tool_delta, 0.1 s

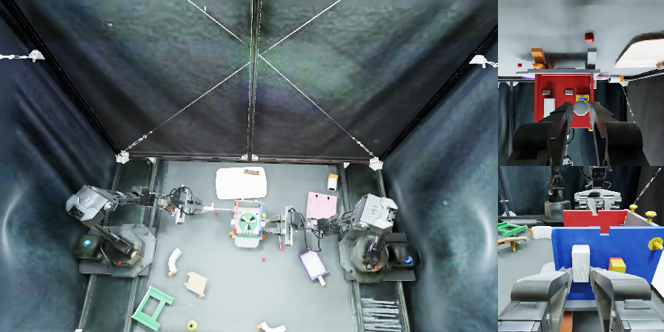R 84 1150 304, -98 18 6, 6 0 100, 18. L -155 1156 376, 94 35 -4, 4 0 100, 15. Camera 1254, 2 90 44, 100 -2 0

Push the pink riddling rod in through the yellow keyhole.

R500500500500500500482 L498499500500501500485
